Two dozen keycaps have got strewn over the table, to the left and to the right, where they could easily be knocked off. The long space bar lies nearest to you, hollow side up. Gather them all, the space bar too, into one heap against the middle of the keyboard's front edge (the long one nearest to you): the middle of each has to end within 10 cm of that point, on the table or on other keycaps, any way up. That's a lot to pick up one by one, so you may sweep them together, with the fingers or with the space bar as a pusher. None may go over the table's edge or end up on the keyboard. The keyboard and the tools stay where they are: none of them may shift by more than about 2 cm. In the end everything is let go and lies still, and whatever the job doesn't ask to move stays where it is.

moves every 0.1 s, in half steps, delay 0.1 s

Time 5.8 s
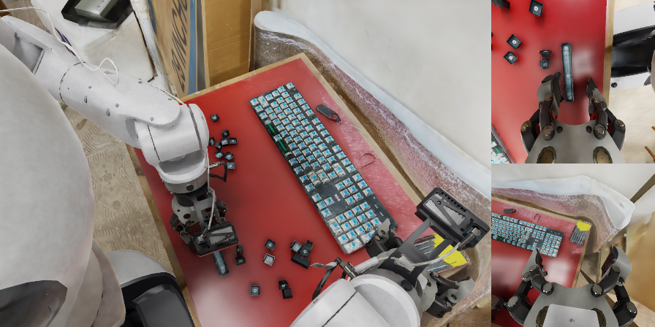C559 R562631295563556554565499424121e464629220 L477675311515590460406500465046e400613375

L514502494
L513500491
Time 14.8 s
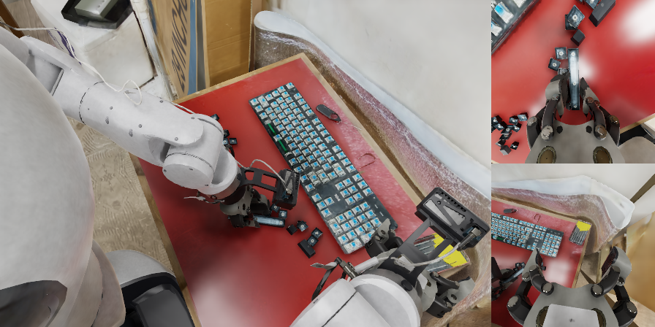C559 R562631295563556554565499424121e464629220 L503678327541591491481499402017e406617368

L496498545503508499490
L492498543500516500490
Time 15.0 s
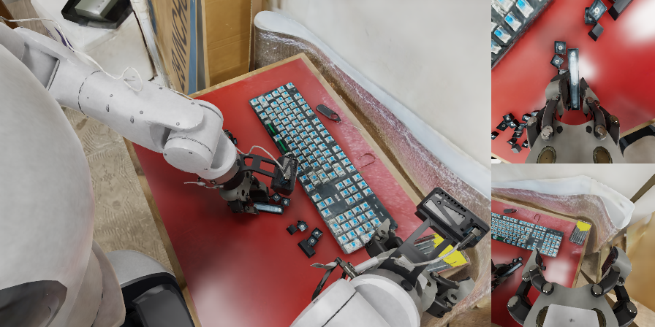C559 R562631295563556554565499424121e464629220 L502678332541591490478500402017e404615371

L497498543502508501490
L498498530500506500490
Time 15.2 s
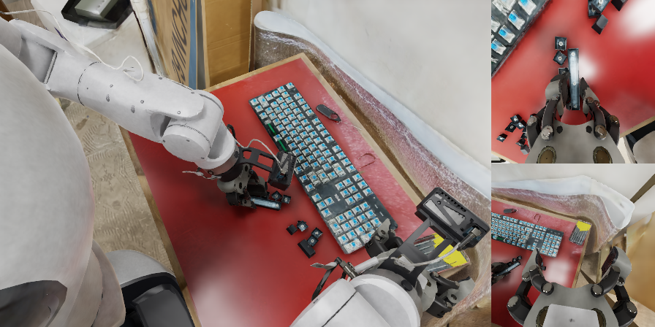C559 R562631295563556554565499424121e464629220 L502678337541591489473500404017e403613374

L498498523500512500490
L497472516503506499490
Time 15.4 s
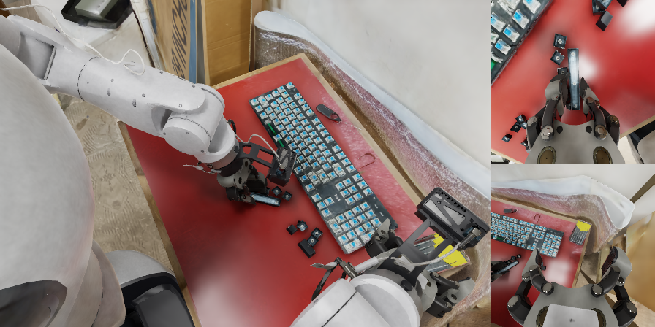C559 R562631295563556554565499424121e464629220 L501678339540591487470499405017e403612376

L498444495
L502456487
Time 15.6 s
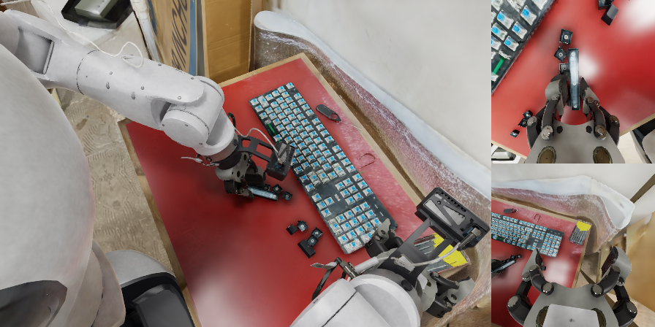C559 R562631295563556554565499424121e464629220 L500675340540591487469500405017e402611377

L502484496
hold
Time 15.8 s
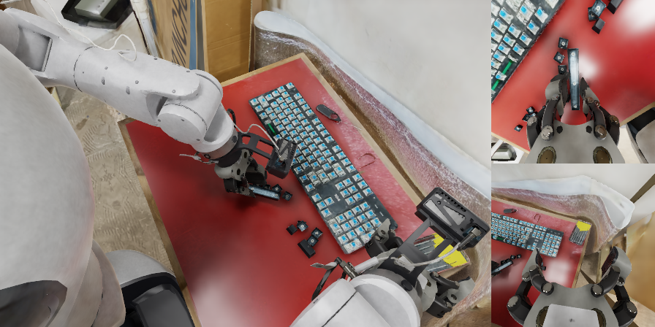C559 R562631295563556554565499424121e464629220 L501671339541590487468500405017e403611378

hold
hold
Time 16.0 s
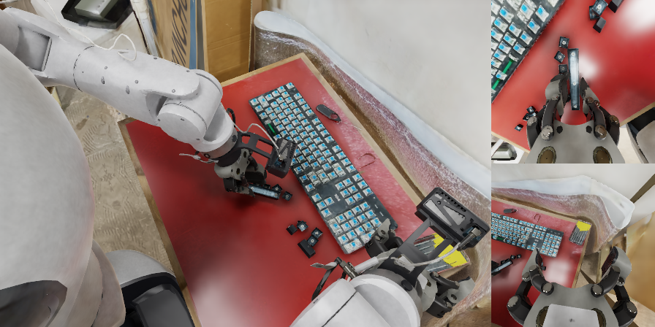C559 R562631295563556554565499424121e464629220 L501671339540590487468500405017e402611378

L482496523500492500490
L466492548500482500490
L469496541499484502490
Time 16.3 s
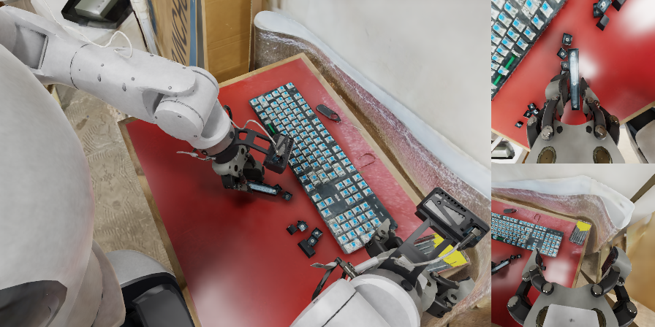C559 R562631295563556554565499424121e464629220 L499671342541590489472500404017e400610379

L468496538500484500490
L461494548498480499490
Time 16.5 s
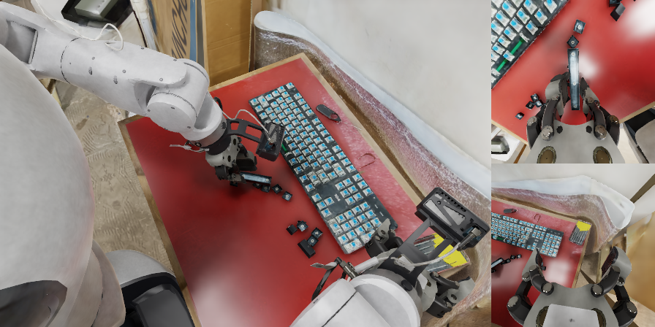C559 R562631295563556554565499424121e464629220 L496670347542591491478500402017e395609381

L451496559500478500490
L468498538500486500490
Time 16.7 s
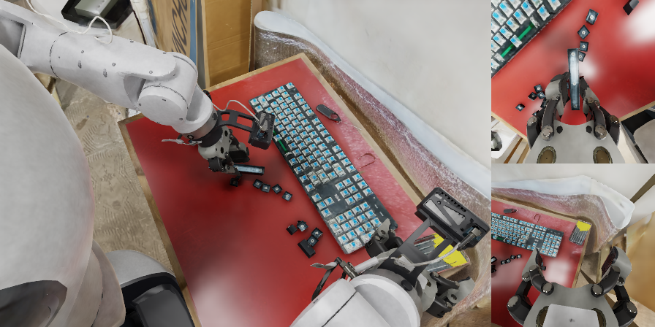C559 R562631295563556554565499424121e464629220 L491669352542590494486500401017e391607382

L469500536499486502490
L463498549500480500490
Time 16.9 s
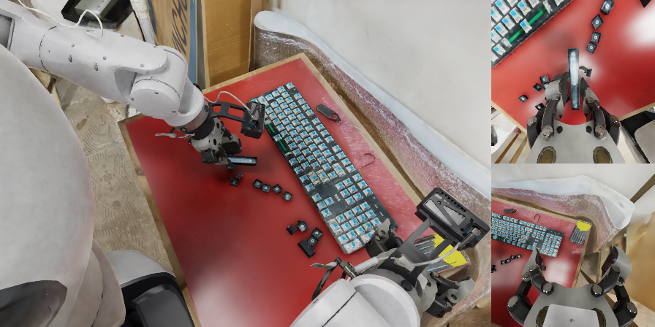C559 R562631295563556554565499424121e464629220 L488669356542590496491500400017e386605383

L455498560500478500490
L467500535500486500490
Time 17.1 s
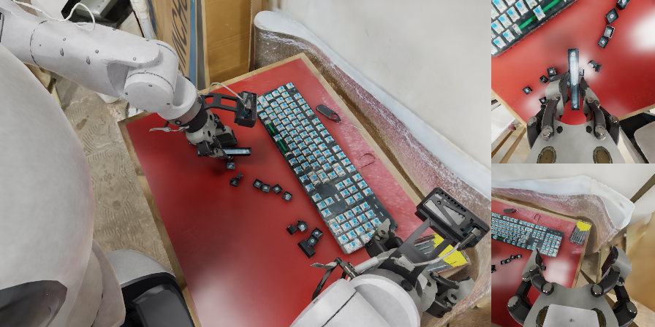C559 R562631295563556554565499424121e464629220 L484669362543590500499500400017e382603384

L468502538502484501490
L461502548500480500490
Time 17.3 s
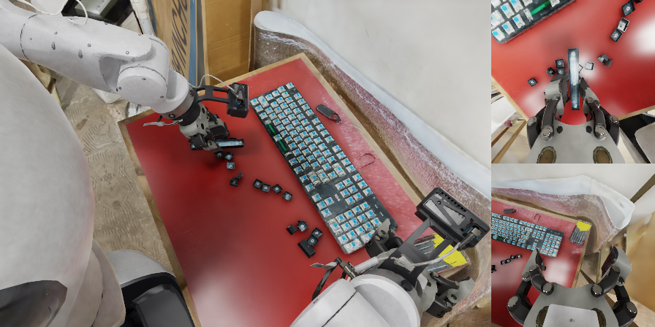C559 R562631295563556554565499424121e464629220 L481669366543590502505500400017e378601385

L453502559500478500490
L468502538499486502490e467488495
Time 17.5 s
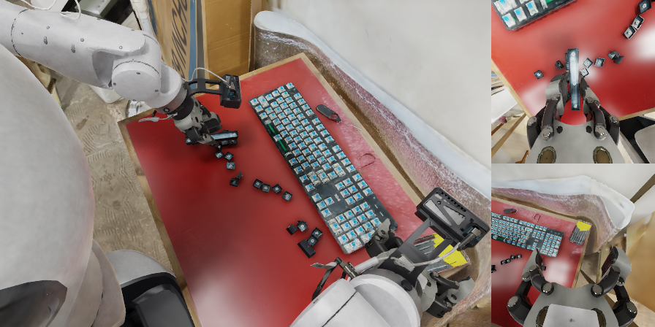C559 R562631295563556554565499424121e464629220 L477669372543590505513500401017e374599386

L468504538499486502490e469490491
L461506548500480500490
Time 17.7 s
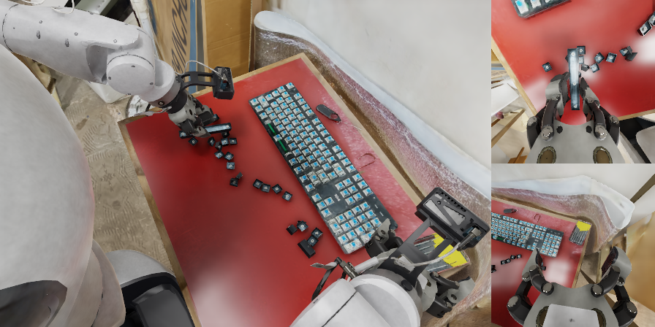C559 R562631295563556554565499424121e464629220 L474669376542591507518500402017e371597385

L451508559502476501490
L466506537500486500490
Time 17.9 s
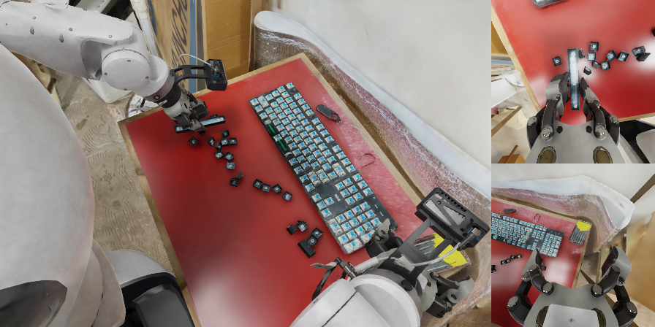C559 R562631295563556554565499424121e464629220 L470669381541590511526500403017e367595385

L468506538500486500490
L460508550500480500490
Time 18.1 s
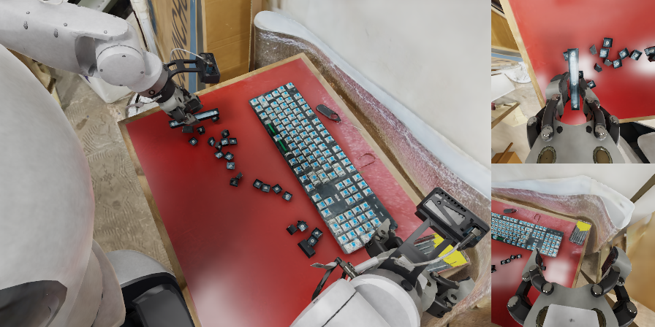C559 R562631295563556554565499424121e464629220 L467670385541590513531500405017e365592385

L462510546501482503490
L471508532501488503490
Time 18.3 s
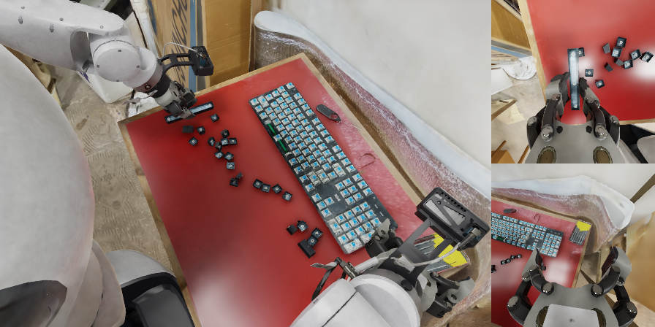C559 R562631295563556554565499424121e464629220 L463670390540590516538500407017e362590385

L478506527500490500490
L485528517500494500490
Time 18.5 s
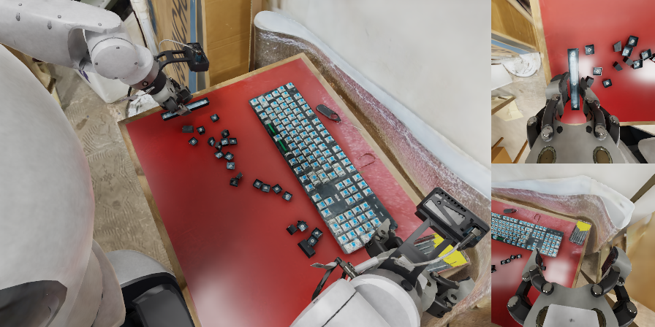C559 R562631295563556554565499424121e464629220 L461671393539590517541500409017e361589385

L493552505
L502542492499494502490
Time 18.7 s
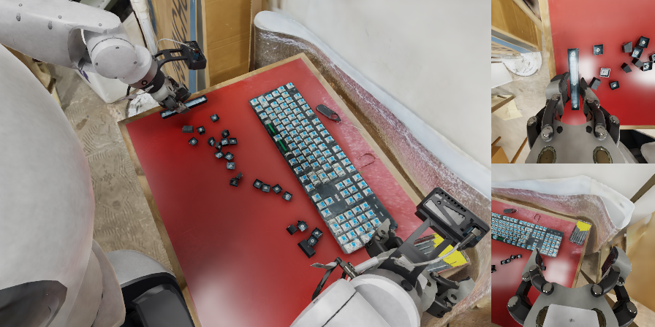C559 R562631295563556554565499424121e464629220 L460674395539590519543500410017e361590384

L511520487499490502490
L530504475500482500490
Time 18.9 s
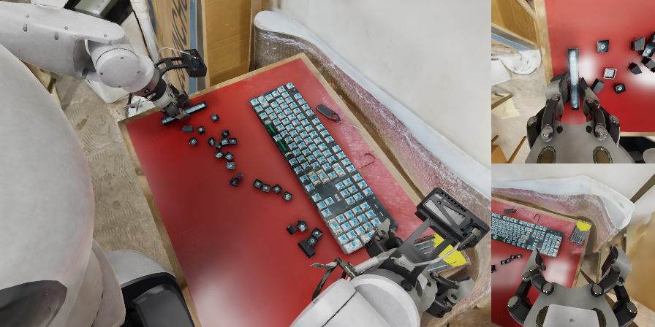C559 R562631295563556554565499424121e464629220 L460678394538591520546500411017e362593383

L539502466500474500490
L554500449497476496490
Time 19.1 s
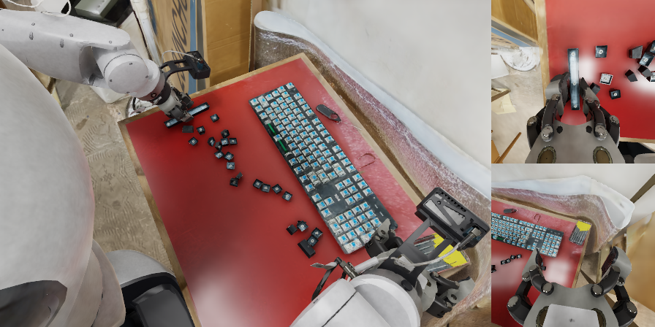C559 R562631295563556554565499424121e464629220 L462678393535591524554501416017e365597381

L559500444499478497490e552568457
L538500463498488499490e532548462
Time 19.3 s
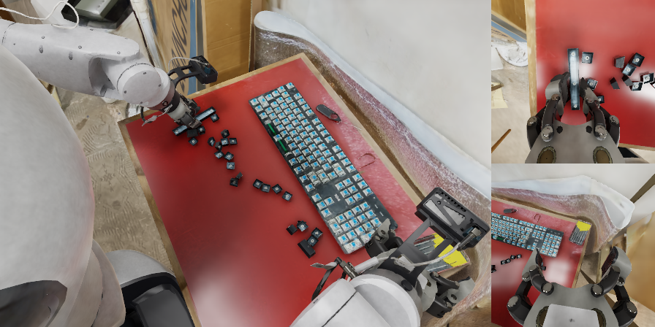C559 R562631295563556554565499424121e464629220 L467678388533590527561501421017e369603378

L538500463496492498490
L545500462500488500490
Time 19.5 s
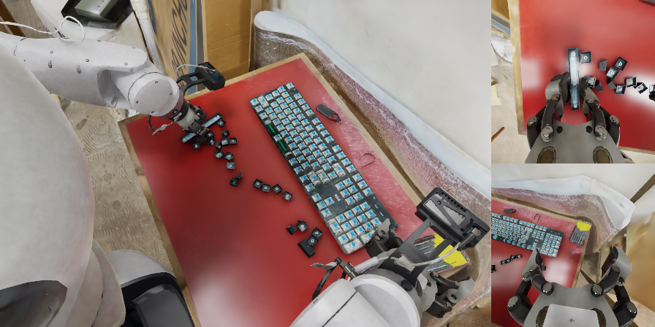C559 R562631295563556554565499424121e464629220 L471678384532591527565500424017e373608374

L537498465500494500490
L537498465501496498490e532538453
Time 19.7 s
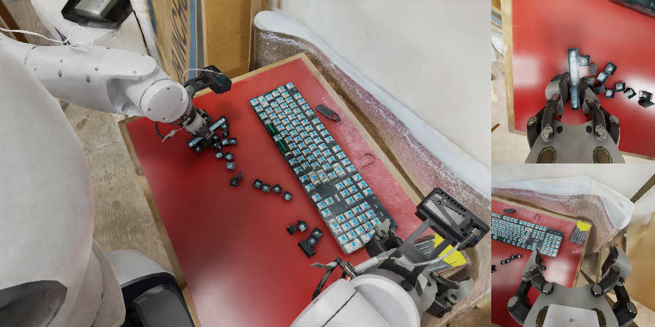C559 R562631295563556554565499424121e464629220 L475678380531591528568500426017e378611372

L544502459501494498490e542546438
L532504458496496500490
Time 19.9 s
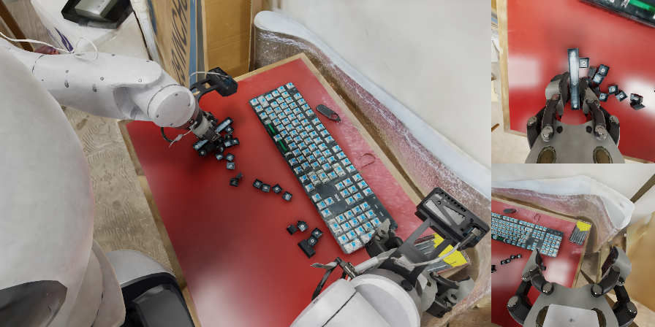C559 R562631295563556554565499424121e464629220 L479678378531590530569501428017e381615369

L533502465
L546500460e543528452
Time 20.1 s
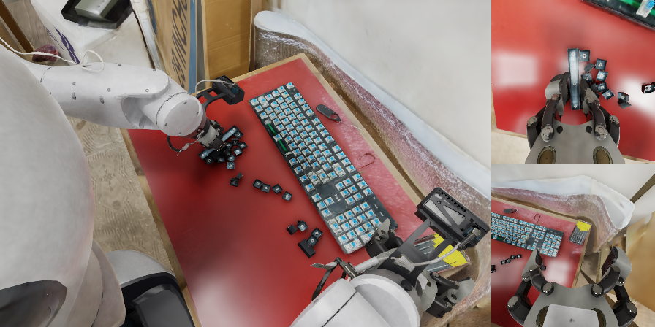C559 R562631295563556554565499424121e464629220 L482678374530591530570500429017e385618364

L535500464e528528443
L532500462
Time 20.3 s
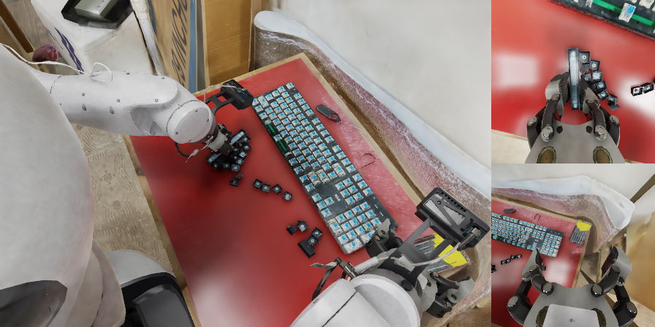C559 R562631295563556554565499424121e464629220 L487678370530590530569501428017e389620360

L539504457500502500490
L535500464e527516453
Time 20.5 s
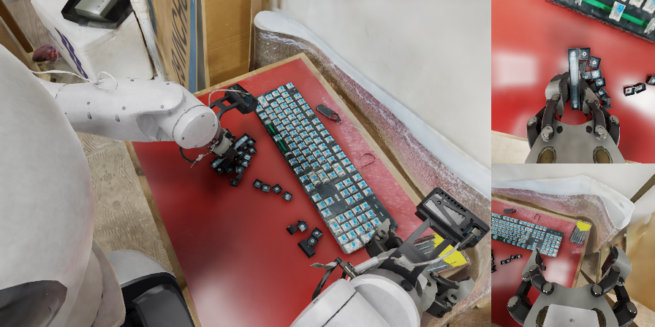C559 R562631295563556554565499424121e464629220 L490678366530591530570500428017e392622356

L530500470500504500490e525516445
L528504465497502501490
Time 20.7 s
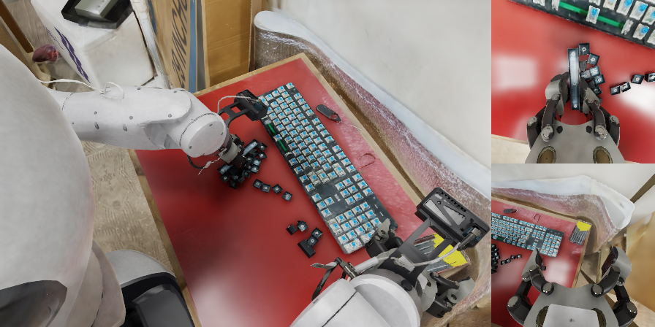C559 R562631295563556554565499424121e464629220 L494678363531590530568500427017e395623352

L523502471
L520498481500504500490e516506459
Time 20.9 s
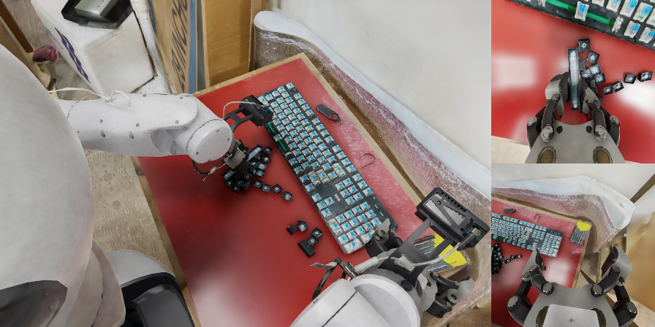C559 R562631295563556554565499424121e464629220 L496678360531591528568500426017e398624348

L520500481e516508450
L504476487
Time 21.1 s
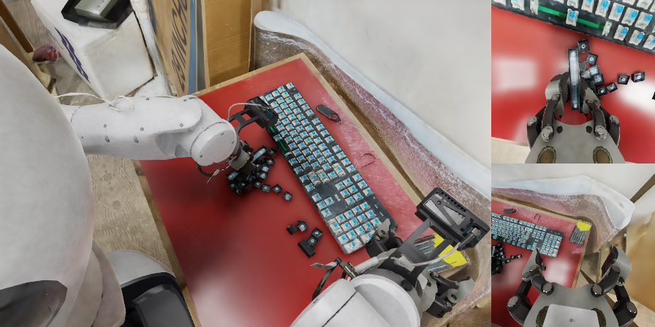C559 R562631295563556554565499424121e464629220 L499678358532590529566500425017e399624345

L491448505
L496458509e495502488
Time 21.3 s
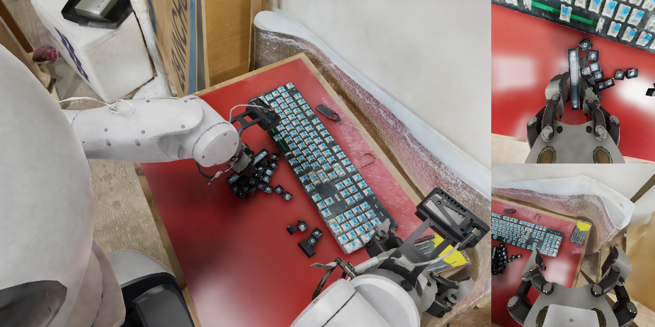C559 R562631295563556554565499424121e464629220 L498675357531591527566500425017e400625343

L504484506e498502481
L497502496
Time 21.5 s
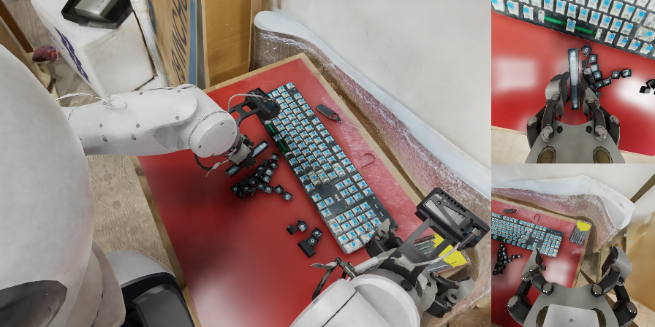C559 R562631295563556554565499424121e464629220 L498671358532590528566500425017e400625343

hold
hold
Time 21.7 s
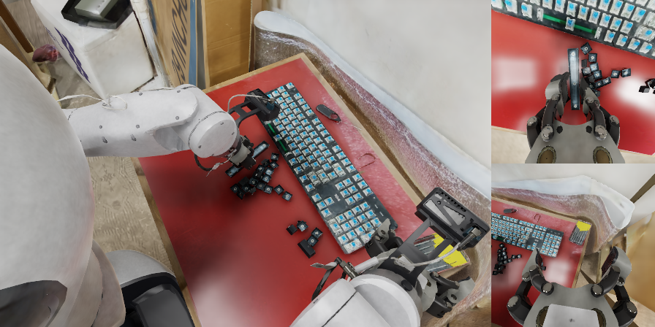C559 R562631295563556554565499424121e464629220 L498671358532591528566500425017e400625342

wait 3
R502482505 L515498474500508500490
R505464509 L530494448500514500490
R505466512 L527494453500512500490e518502462
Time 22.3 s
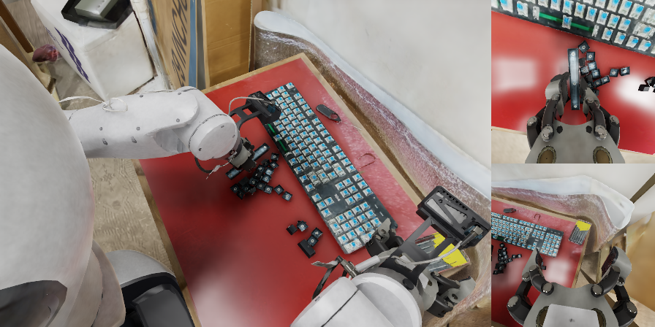C559 R563629295563557553565499424121e465629221 L500671355532591527564500423017e401625341

R505462513 L527492453500512500490e520500454
R505454513 L529496441498514499490
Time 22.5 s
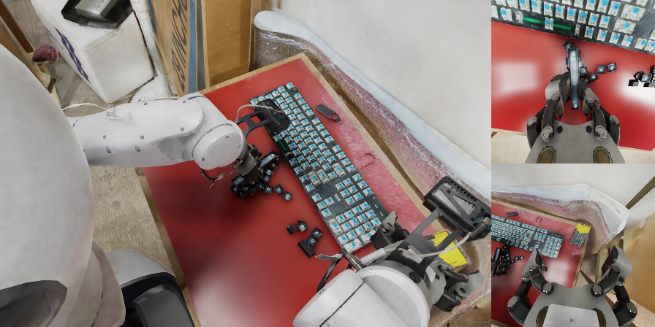C559 R563626296563556553565498424121e468629222 L503670350534590526560500420017e404625337

R509440518 L535496433498516499490
R506458514 L526496457500510500490
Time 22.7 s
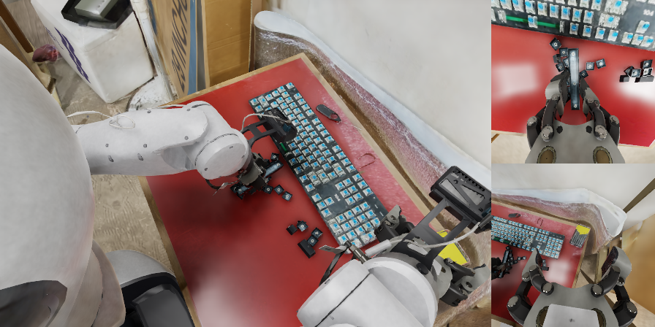C559 R564621297563557553565498424121e471629224 L505670344535591524556500417017e406625334

R503464512 L527494458500512500490e522496473
R504466511e538492501 L531496446502516501490e526494470
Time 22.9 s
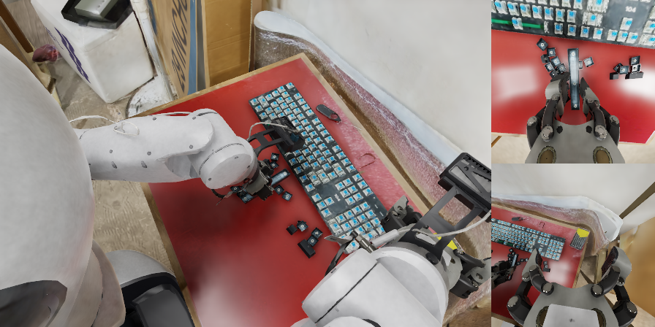C559 R564617298563556553565498424121e474628226 L508669340536591522553500415017e408624332

R505456513e545490500 L537496434500516500490
R505470507 L526498457500510500490
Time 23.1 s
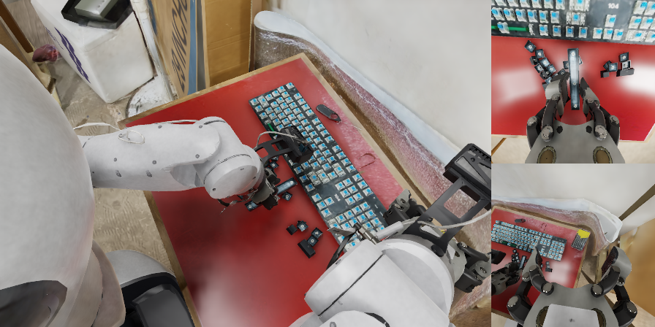C559 R564614299563556553565499424121e477628227 L511669334537591520548500413017e410624329

R504478506 L526496457500510500490
R502484505 L532500444500514500490
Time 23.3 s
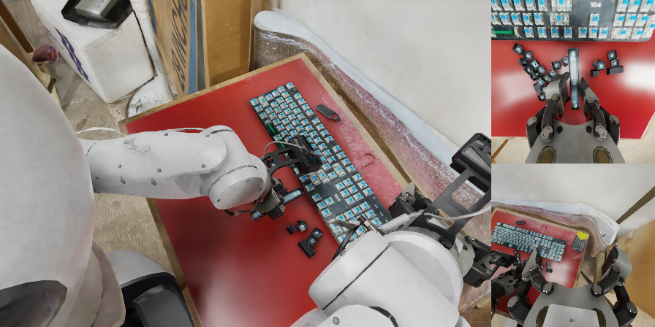C559 R565611300564556553565499424121e480627227 L514669330537591519545500411017e413623328

R501482507e527492491 L540498433501518498490
R500488504e525492481 L526498457501512498490
